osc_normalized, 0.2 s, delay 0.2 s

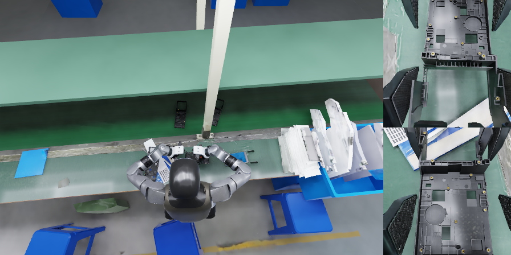R 243 -31 80, 3 75 -66, 100 -4 0, 81. L 244 26 80, -3 -70 -71, -100 3 2, 75. Camera -107 -19 1131, 47 -1 -88, -3 -100 -1

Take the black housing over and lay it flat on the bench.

[0.000, -0.142, -0.013, 0.124, -0.030, -0.429, -1.00, -0.039, 0.051, -0.016, -0.011, -0.008, 0.268, -0.41]
